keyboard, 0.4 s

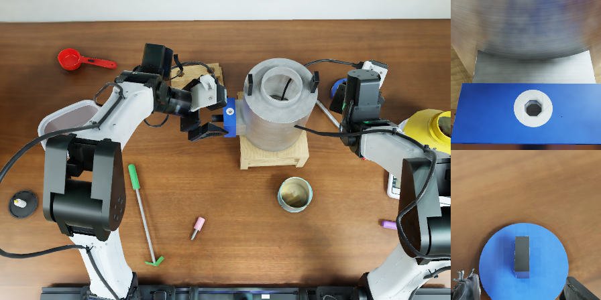R 304 805 447, 26 62 74, 94 2 -35, 37. L -16 770 370, 82 58 5, 6 0 -100, 88. Camera 898, -1 94 35, 100 1 0

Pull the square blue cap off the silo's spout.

L> d2 f2
